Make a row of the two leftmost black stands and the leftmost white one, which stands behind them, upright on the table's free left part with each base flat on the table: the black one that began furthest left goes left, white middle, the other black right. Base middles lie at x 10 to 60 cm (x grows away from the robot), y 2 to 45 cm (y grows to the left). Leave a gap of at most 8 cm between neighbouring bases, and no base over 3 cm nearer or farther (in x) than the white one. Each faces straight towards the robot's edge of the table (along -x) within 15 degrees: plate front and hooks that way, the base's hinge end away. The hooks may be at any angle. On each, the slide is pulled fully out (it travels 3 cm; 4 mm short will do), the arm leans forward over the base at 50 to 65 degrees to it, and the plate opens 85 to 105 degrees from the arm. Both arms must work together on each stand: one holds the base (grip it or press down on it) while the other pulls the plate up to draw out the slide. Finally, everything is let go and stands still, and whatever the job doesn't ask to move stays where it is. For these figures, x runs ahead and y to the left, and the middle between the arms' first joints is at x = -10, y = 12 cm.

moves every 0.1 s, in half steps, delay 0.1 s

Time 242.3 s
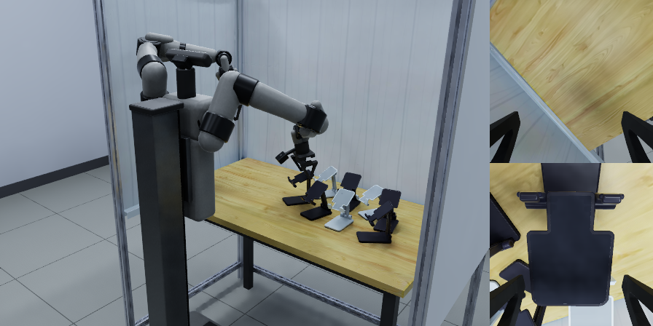C520 R563679700519598505474500597084e552597612 L491626734516597520516517403090e412555707

R498512501
R500512500
R500514500
R500510500
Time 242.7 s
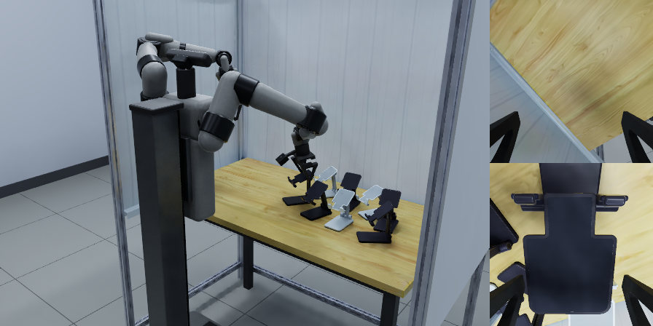C520 R563681700519598505475500597084e552598613 L491626734516597520516517403090e412555707

R497506500500500503467
R497504500498500501467
R498502501498500501480
R498502501498500501485
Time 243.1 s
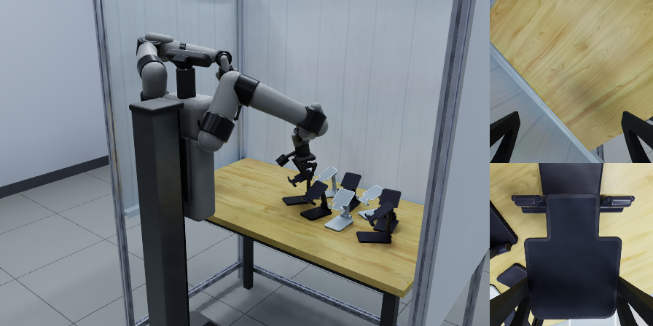C520 R563682700518598505475500597067e552599613 L491626734516597520516517403090e412555707

R497502500500500503485
R497502500500500500485
R497502497
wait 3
R502494499 L504506502496498498500
R502486499 L508514504490498495500
R500482500 L512520508485496492494
R498480501 L515526511482494491494e510502502
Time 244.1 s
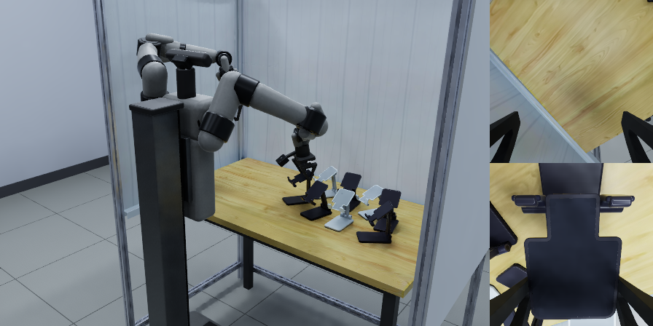C520 R563682700518598504475500597067e552599613 L492628734518597516516513402089e412556707

R500480500 L513526515481492490500e511502501
R503482500 L511514509490498495500
R498478504500498500490 L517508504489498493500
R495476507 L516520507485496492500
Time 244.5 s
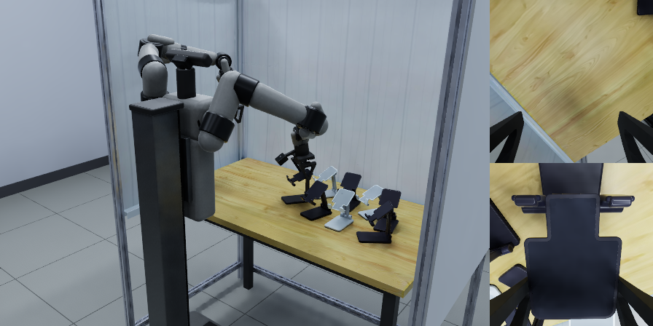C520 R562681700517598504474501597067e552598613 L493632736522597507520502402084e413557708

R495472510502496499490 L515530511481494490500
R493470511502494499490 L512526508484496493500
R493470511502494499490 L512524508484496493494
R495470510502496499490 L516524507482496491494
